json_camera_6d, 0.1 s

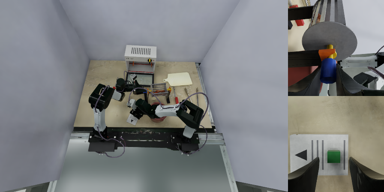R -69 134 987, -68 7 73, 39 -81 44, 47. L 7 -37 949, 99 -8 6, 3 -34 -94, 23. Camera 979, 2 -47 -88
{"right": {"position": [-0.069, 0.134, 0.987], "rotation": [-0.625, -0.582, -0.520, 0.388, -0.810, 0.441], "gripper": 0.047}, "left": {"position": [0.007, -0.037, 0.949], "rotation": [-0.100, -0.936, 0.339, 0.032, -0.343, -0.939], "gripper": 0.023}}

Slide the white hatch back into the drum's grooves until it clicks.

{"right": {"position": [-0.073, 0.141, 1.003], "rotation": [-0.636, -0.587, -0.501, 0.394, -0.805, 0.443], "gripper": 0.047}, "left": {"position": [0.007, -0.038, 0.949], "rotation": [-0.102, -0.936, 0.338, 0.032, -0.343, -0.939], "gripper": 0.000}}
